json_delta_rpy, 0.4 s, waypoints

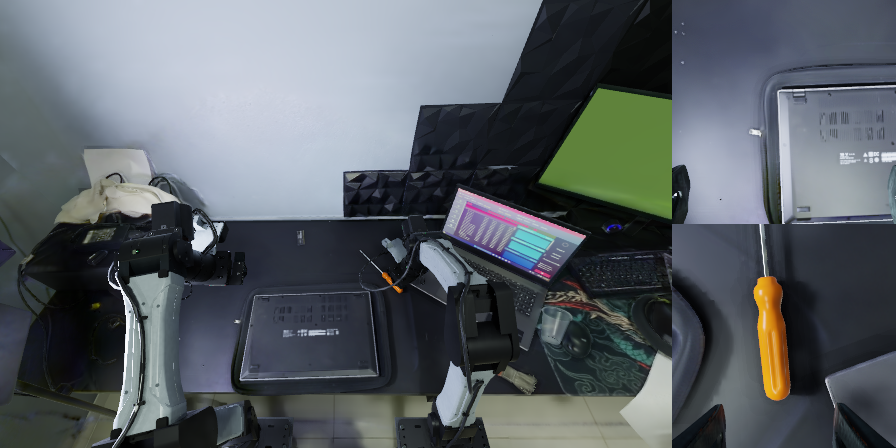R 388 -181 77, 21 12 -97, 54 -84 1, 53. L 278 270 299, 46 -3 -89, -1 -100 2, 98. Camera -72 -9 852, 66 3 -75, 1 -100 -3

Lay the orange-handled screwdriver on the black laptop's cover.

{"right": {"position": {"x": 6.1, "y": 10.5, "z": -13.5}, "rotation": {"roll": 0.9, "pitch": 0.5, "yaw": 4.3}, "grip": 0.53}}
